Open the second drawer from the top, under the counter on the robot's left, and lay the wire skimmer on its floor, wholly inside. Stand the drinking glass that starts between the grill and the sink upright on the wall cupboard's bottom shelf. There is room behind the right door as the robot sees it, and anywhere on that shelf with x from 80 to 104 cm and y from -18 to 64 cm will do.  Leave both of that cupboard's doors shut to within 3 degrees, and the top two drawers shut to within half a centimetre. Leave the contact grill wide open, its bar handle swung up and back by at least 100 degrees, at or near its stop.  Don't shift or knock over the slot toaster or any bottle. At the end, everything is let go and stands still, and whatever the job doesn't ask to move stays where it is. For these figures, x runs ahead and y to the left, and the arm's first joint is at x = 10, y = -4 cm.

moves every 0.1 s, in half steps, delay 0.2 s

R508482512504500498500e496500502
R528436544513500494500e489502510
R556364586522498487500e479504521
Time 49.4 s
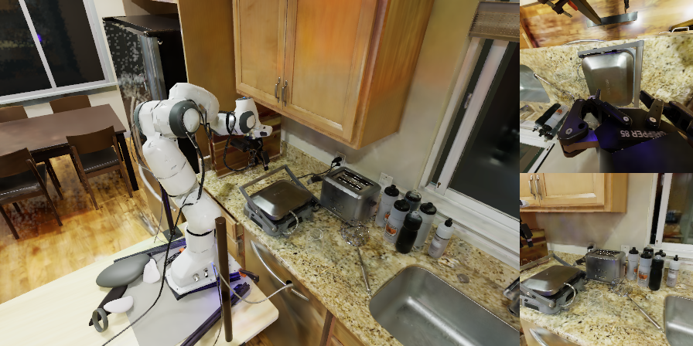C533 R504690554522597494450517585084e429585462

R579286628535496481500e468508536
R563320601528494484500e472508529
R559286607531492481500e468510540
R551262613529488477500e469512551
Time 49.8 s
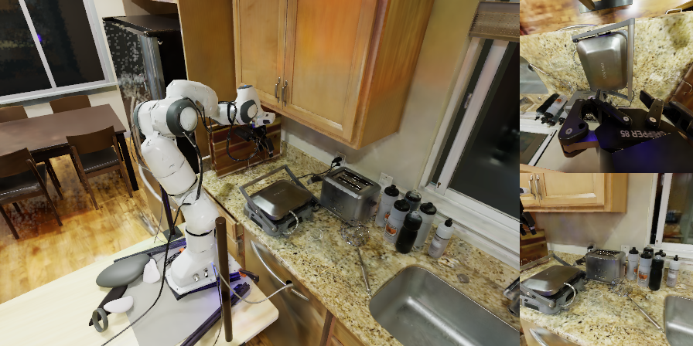C533 R511672566529596505451510587084e427586465

R533312586522490482500e476510543
R524296590521486479500e478512551
R512300588519484480500e484514554
R507306586519482480500e488514557
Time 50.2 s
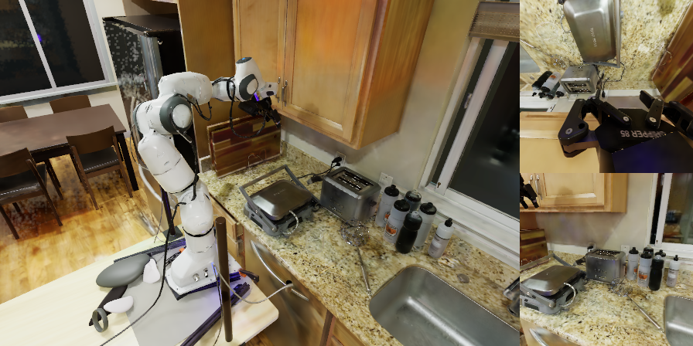C533 R519641582539590521449502586084e423587471

R500348564512484483500e492512546
R499410534505490491500e495508531
R500458513500494496500
R501482502
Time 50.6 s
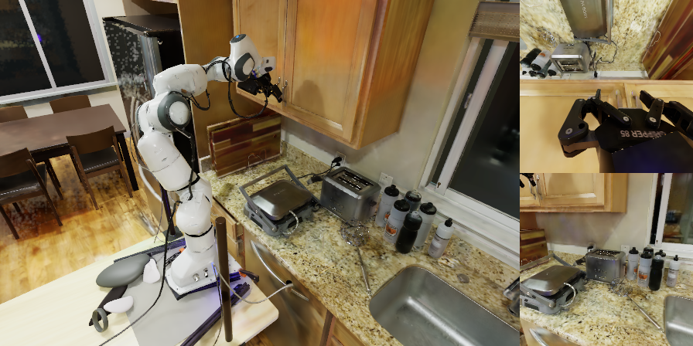C533 R520616594546582533443499582084e422589477

R501490497
R499490498
R497490499
R499492498
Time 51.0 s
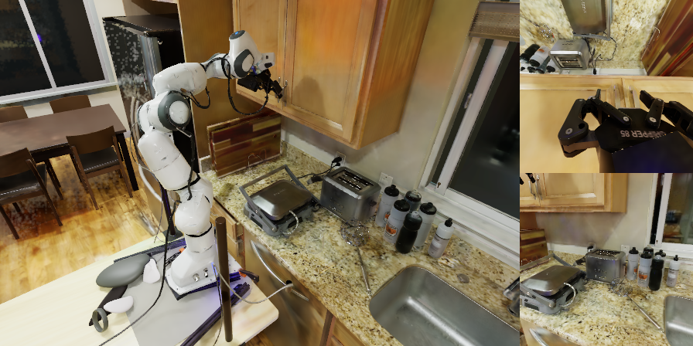C533 R520613595547582534442499581084e422589478

R498494496
R498496496
hold
hold
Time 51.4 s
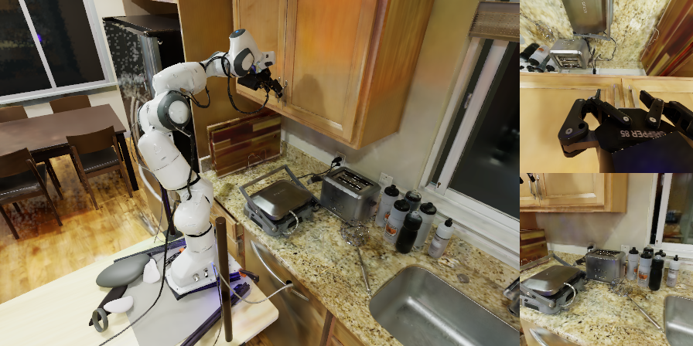C533 R520612595546582534441500581084e421589479

hold
hold
hold
R517502512501500502460
R531502523501500502460
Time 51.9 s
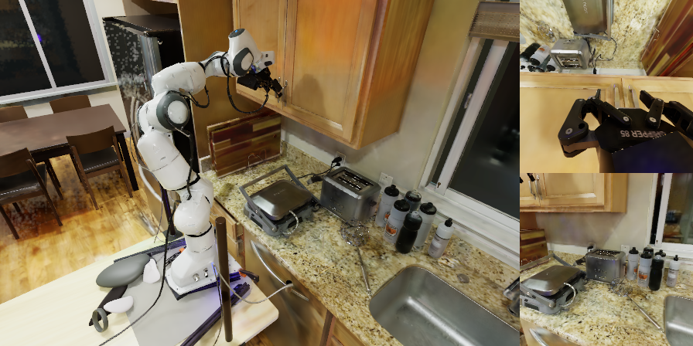C533 R520612595547582534441500581084e421590479

R541502533501500502460
R544498536501498502461
R542496535501498502471
R530492530504500503481
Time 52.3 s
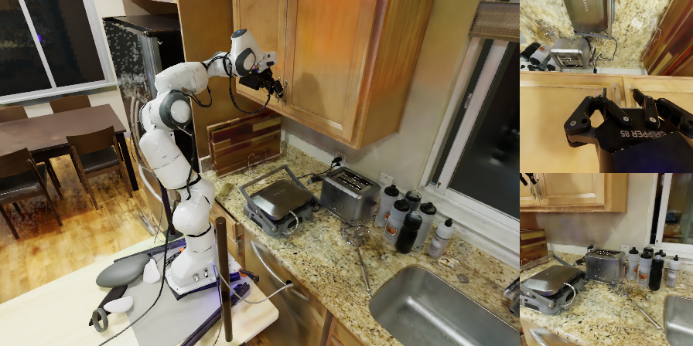C533 R523613596547582533441501581055e423590481

R524490526504502503491
R519490524
R518492522
R517494521
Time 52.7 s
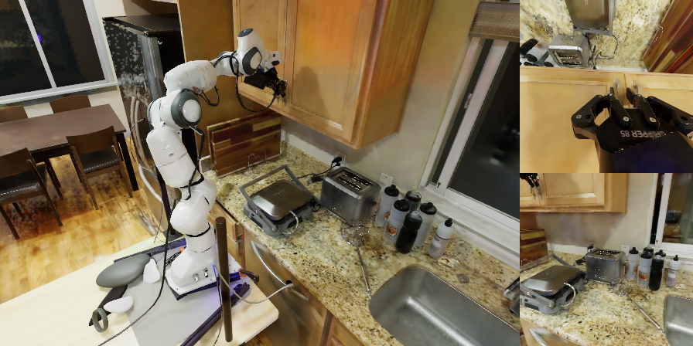C533 R528613600546583533440501580031e430589482

R519494520
R518494518
R513494514
R510494511
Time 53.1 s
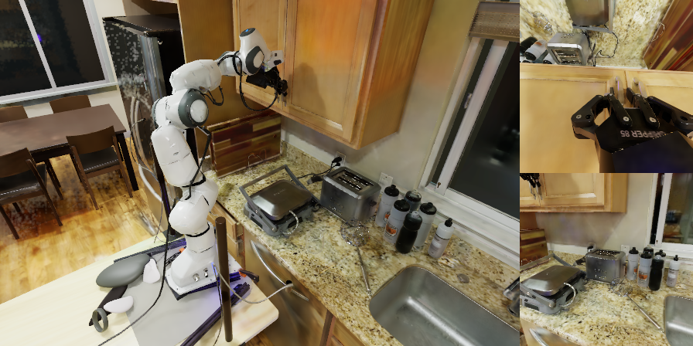C533 R530613602546582533440502580031e435588483

R504494507
R501494506
R500494504
R500494504
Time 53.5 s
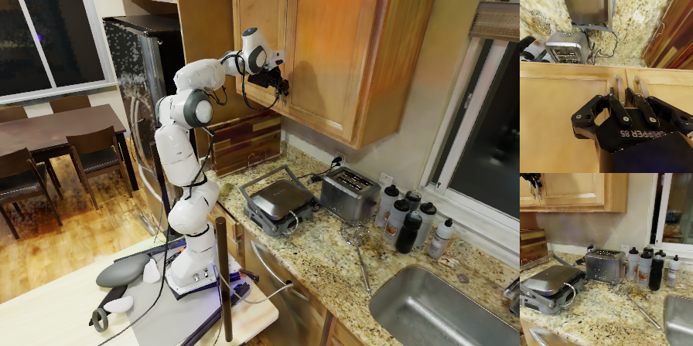C533 R531613603545583533440501580031e438588483

R500496504
R500498504
hold
hold
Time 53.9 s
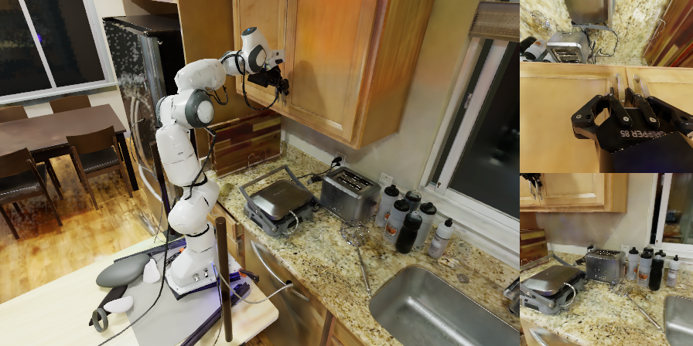C533 R531612603546582533441501581031e439588483

R496502502
R496502502
hold
hold
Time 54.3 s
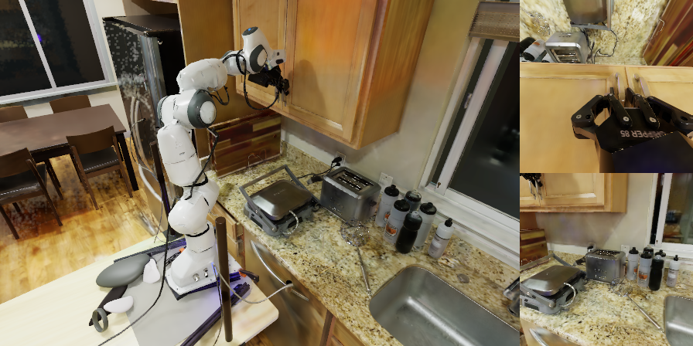C533 R532612603546582534441500581031e440588482

hold
hold
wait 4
R501500497500500500468
R501500497500500500468
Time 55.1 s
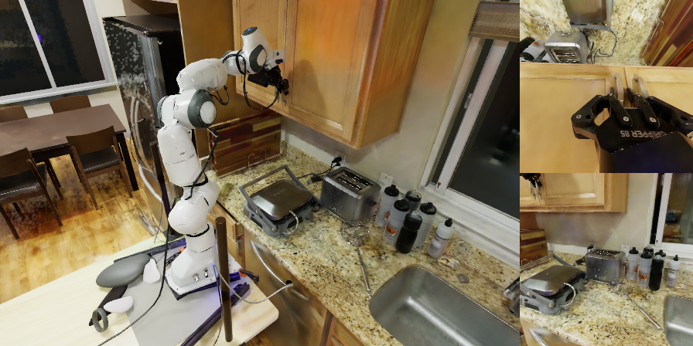C533 R531612604545582534441500581031e440588482

R499500498500500500472
R497502499500500500482
R499502498499500498485
R500502500499500498485
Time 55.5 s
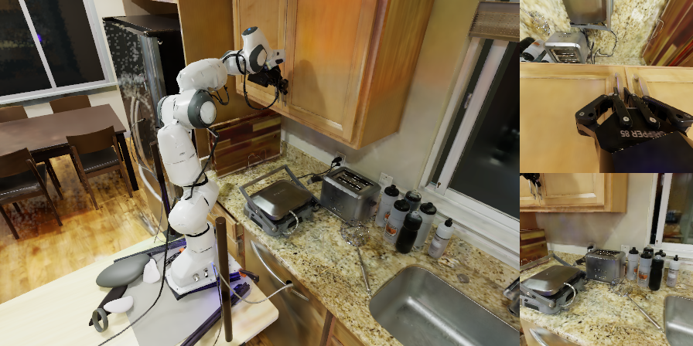C533 R531612603545582534441499581014e439588482

R500502500499500498485
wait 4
R481502480500494500490
R462502463500486500490
R443502443500480500490
R435502432501480497490
R433502426503480496490
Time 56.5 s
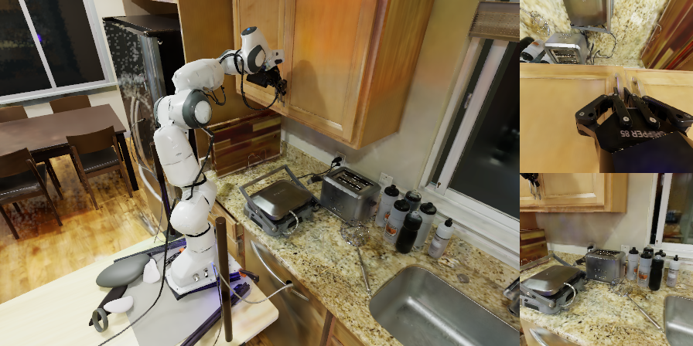C533 R527612600543583535437499577015e433588480

R449502442503486496490
R452502439503486496490
R453504436503482496490
R449504427504478498490
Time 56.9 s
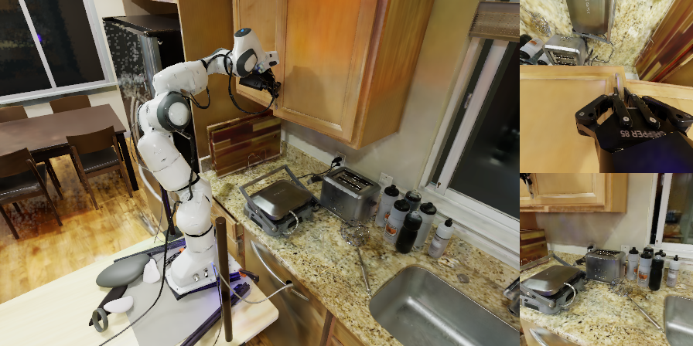C533 R519612591540583539430500572014e421589475

R459504440504482498490
R458504434502482499490
R459504426502482499490
R455504417502480499490
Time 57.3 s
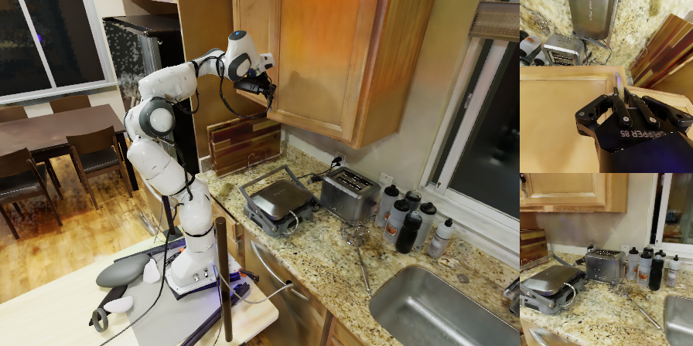C533 R511612581536583543423500564014e411591466

R465504433502484499490
R466504427502484499490
R468504422500484500490
R467504414500480500490
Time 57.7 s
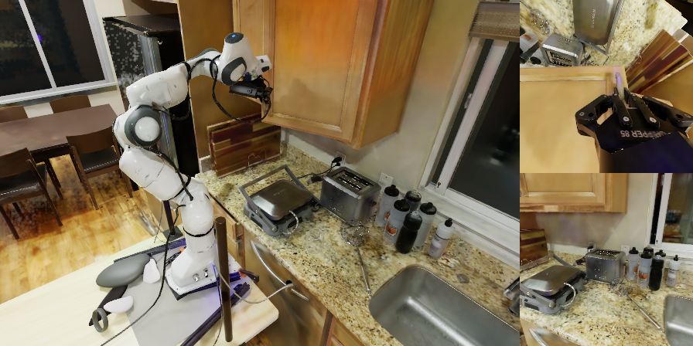C533 R506612572532582547418500557015e405594459

R475504430500486500490
R478504428502484499490
R480504423502482499490
R478504415502480499490
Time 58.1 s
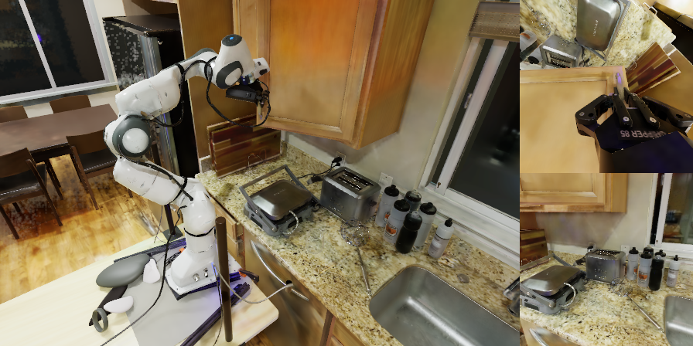C533 R501612561527583549413500549015e399597451

R484504432502484499490
R488504430502486499490
R490504425502484499490
R490504416500480500490
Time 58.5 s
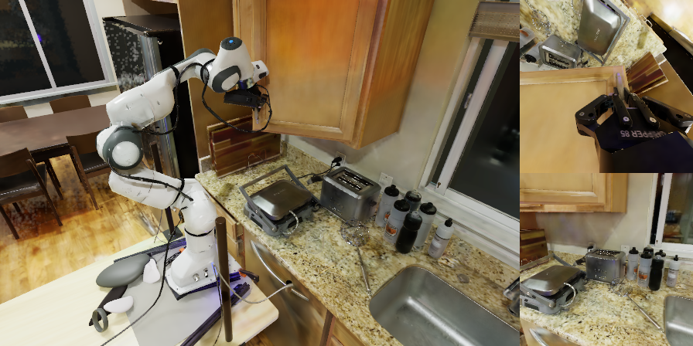C533 R498612549523583552408500540015e396601444

R494504434500484500490
R497504430500486500490
R500504427500484500490
R501504415498482501490
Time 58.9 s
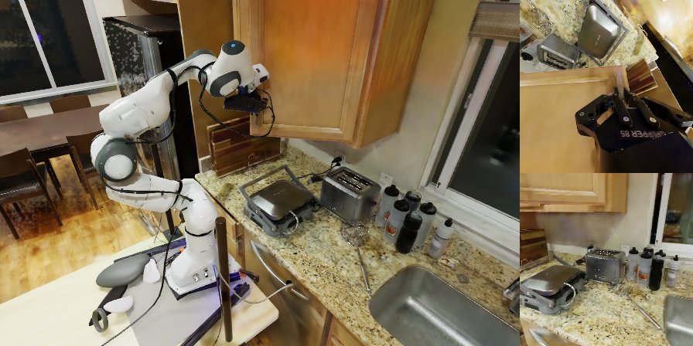C533 R496612537517582554405500531015e393604438

R502504432498486501490
R507504428498486501490
R509504424497484499490
R511504414496482500490
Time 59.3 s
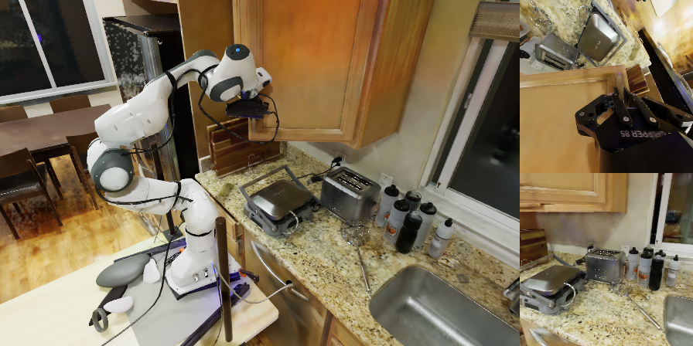C533 R495612526512581557402500522015e392607433

R511504432496486500490
R515504430496486500490
R517504427494482501490
R521504416494480501490
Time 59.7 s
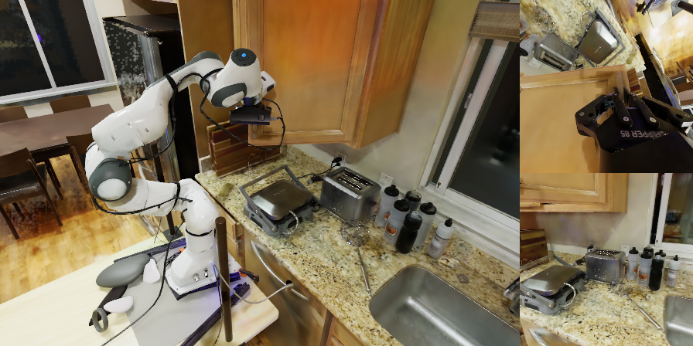C533 R496612513507580559401500512015e393609428

R518504433492484502490
R522504431492482502490
R526504430490480503490
R531506418490476503490
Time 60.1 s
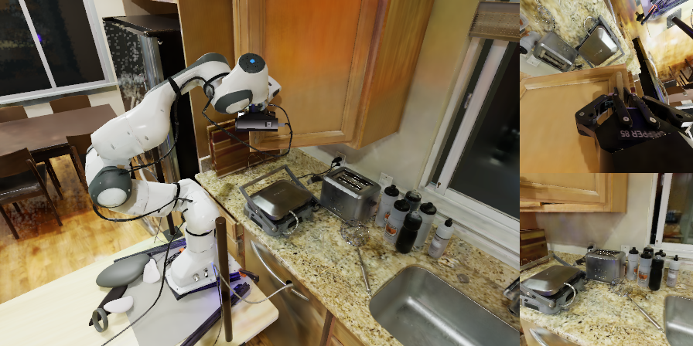C533 R498612502504580560400501505015e395610425

R525504434488480504490
R531506431488478504490
R534506430487478502490
R543506419487474502490
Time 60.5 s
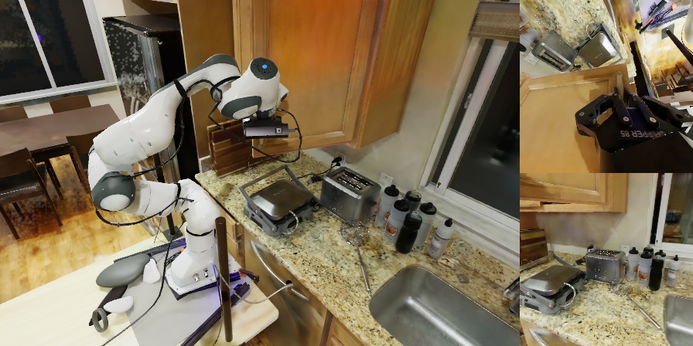C533 R502612492499579561400501496015e399609421

R536506433487480502490
R542506431487478502490
R546506426486478503490
R552506421486476503490
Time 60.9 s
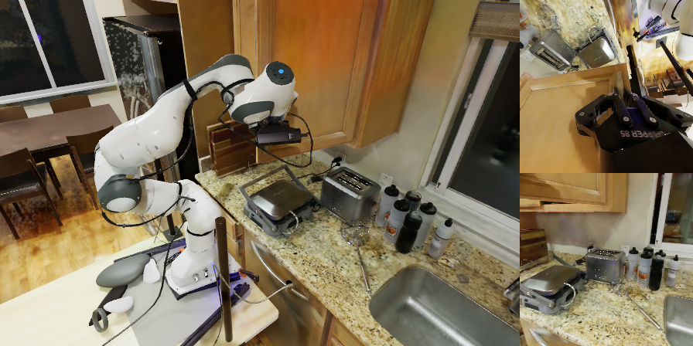C533 R506612482493579561401502487015e405606419

R546506431485480501490
R545506438485482501490
R542506446485484501490
R541506451485484501490
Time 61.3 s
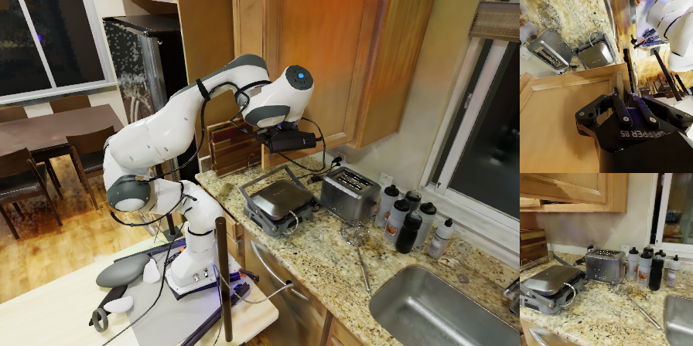C533 R512613472487579560403502477015e412603417

R538506455487486500490
R536506460487488500490
R532506466487490500490
R530506470487492500490
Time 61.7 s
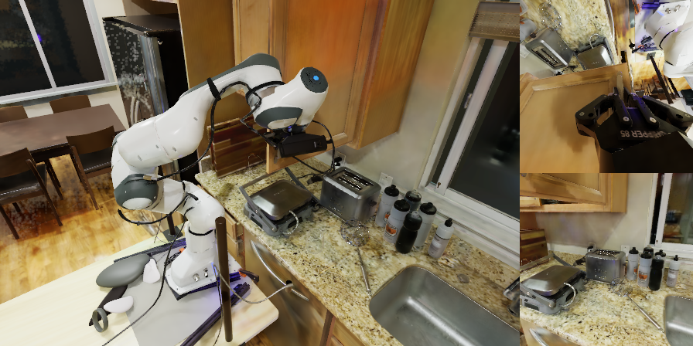C533 R516613467484579559404502471015e418601416

R526506472487492500490
R527506473487492500490
R525506474487492500490
R523506478487494500490
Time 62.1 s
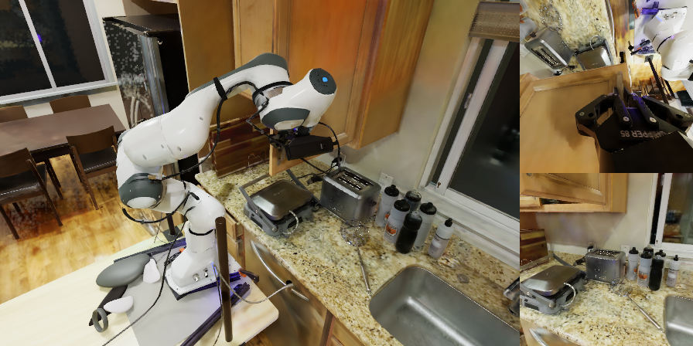C533 R518613464482579559405502468015e421600416

R520506481487496500490
R515506486487496500490
R514506487487498500490
R514506488487498500490
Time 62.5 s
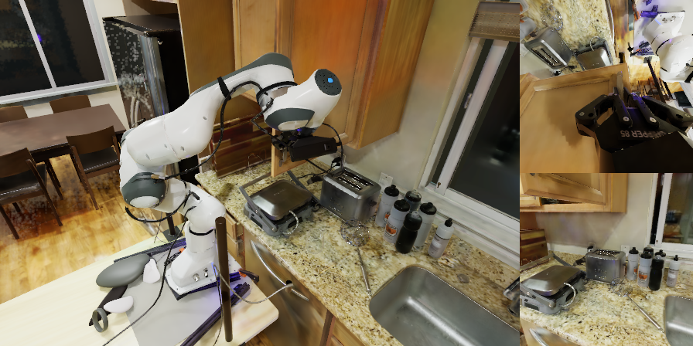C533 R519613462481579559406502467015e423600416

R511506490487498500490
R510506493489496501490
R506504495491496500490
R505504497494498501490
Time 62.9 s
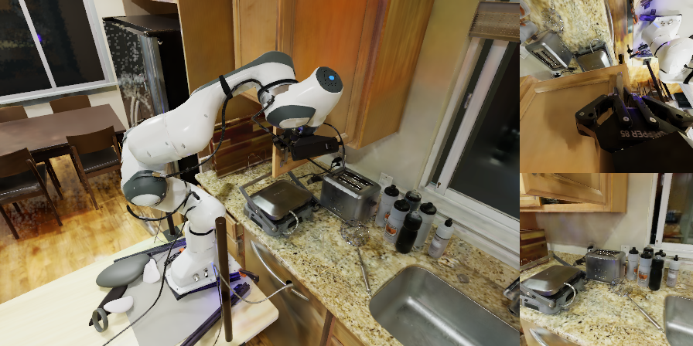C533 R520613461481580556406501467015e424599417

R504504500494498501490
R503504501
R501504502
R501504502
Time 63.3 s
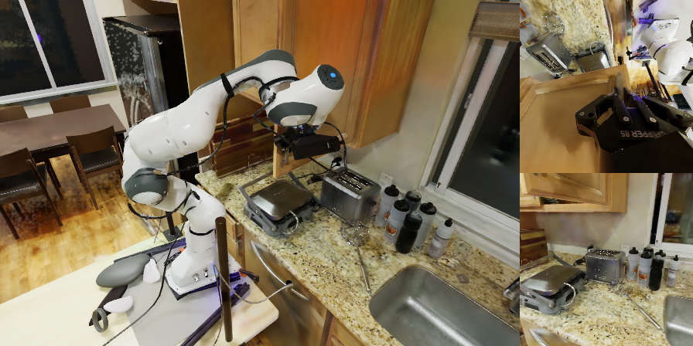C533 R521613460481582555406501466015e425598418

R500504504
R500504504
R500504504
R500504504498500501540
R500504504498500501540
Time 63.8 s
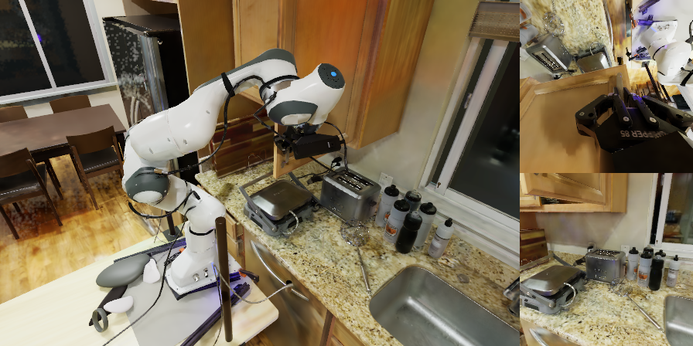C533 R521613460481582554406501466015e425598418

R500504504498500501540
R503498510503500501540
R500494509504500498540
R499492507505500497540
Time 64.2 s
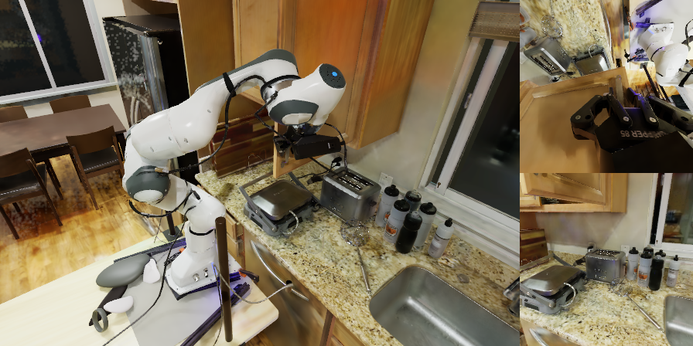C533 R521614460480583552406498466043e426597419

R499492507505500497531
R499492507505500497522
R499492507505500497512
R498492505
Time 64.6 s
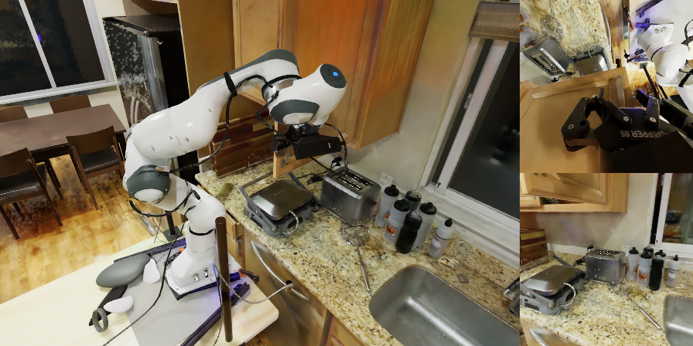C533 R521614460480583552406498465076e426597419

R500494504
R502496504
hold
hold
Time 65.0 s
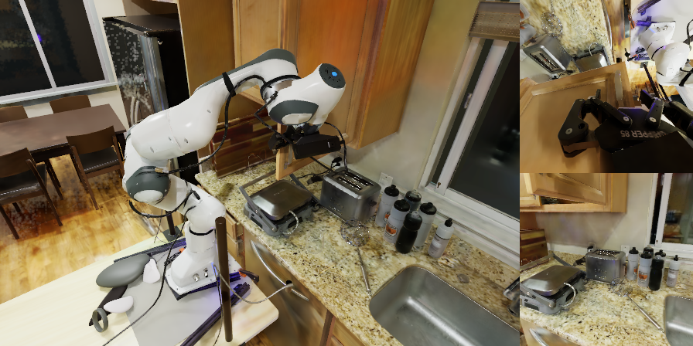C533 R521613460480582553406500465084e425597419

hold
hold
hold
R508504471
